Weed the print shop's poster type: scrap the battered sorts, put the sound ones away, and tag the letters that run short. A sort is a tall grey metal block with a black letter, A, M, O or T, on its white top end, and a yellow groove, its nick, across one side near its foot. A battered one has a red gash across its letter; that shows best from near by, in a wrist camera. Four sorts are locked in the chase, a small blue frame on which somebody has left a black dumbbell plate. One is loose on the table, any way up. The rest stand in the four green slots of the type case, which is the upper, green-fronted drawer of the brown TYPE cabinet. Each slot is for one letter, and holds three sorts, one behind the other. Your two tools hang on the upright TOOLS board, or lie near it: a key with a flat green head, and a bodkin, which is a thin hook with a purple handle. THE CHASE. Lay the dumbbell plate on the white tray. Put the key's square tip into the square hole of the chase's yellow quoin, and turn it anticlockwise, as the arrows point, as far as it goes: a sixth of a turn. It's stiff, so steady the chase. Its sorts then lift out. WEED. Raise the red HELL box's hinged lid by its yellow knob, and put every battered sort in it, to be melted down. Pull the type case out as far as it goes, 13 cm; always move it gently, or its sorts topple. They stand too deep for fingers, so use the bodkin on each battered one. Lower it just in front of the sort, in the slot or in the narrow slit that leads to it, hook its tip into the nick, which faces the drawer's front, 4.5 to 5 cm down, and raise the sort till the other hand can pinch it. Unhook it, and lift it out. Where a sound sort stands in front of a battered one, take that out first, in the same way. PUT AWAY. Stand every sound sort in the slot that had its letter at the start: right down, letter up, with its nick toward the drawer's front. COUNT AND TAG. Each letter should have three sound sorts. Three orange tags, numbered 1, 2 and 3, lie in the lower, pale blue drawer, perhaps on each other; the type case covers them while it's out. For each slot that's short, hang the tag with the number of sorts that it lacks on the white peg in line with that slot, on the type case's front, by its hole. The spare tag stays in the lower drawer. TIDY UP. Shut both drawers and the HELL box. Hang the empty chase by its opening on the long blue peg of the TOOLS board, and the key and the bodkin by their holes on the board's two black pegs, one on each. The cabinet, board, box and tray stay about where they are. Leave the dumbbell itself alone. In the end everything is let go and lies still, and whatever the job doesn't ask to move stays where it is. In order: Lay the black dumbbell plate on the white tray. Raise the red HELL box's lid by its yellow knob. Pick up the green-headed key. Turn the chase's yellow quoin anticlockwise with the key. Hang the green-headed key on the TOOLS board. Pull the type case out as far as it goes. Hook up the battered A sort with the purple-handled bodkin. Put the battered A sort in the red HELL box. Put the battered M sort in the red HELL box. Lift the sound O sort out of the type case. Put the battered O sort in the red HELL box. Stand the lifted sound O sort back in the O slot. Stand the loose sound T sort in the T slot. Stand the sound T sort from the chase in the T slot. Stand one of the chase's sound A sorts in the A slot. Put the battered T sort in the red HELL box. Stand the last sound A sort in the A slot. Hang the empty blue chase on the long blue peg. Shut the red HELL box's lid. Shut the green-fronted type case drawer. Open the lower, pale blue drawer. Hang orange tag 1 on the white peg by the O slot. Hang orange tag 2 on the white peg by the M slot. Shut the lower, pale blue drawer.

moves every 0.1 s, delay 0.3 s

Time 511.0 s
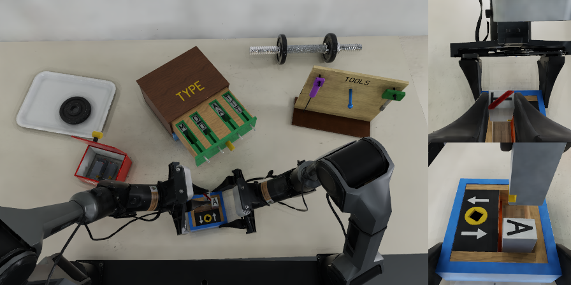C568 R509714291420558482479500598088 L503692294577562514517501402022

R508511500501500495490 L498502499
R508511500501499495490 L498502499
R507511499501499495490 L498502499
R507511499501499495490 L499501499
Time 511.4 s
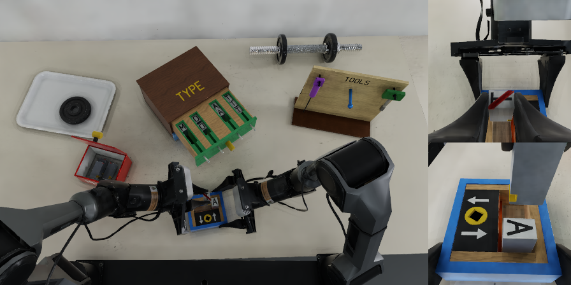C568 R509714291420558482479500598088 L503693294577562515518501402022

R507511500501499495490 L499501499
R507511500501500495490 L499501499
R507511500501499495490
R507511499501499495490 L492498501504497502490
R508511500501500495490 L486495503509494504490
R508511500501500495490 L477491507513490506490
R507511500501499495490 L471488511516487507490
R507511499501499495490 L465486513516485508490
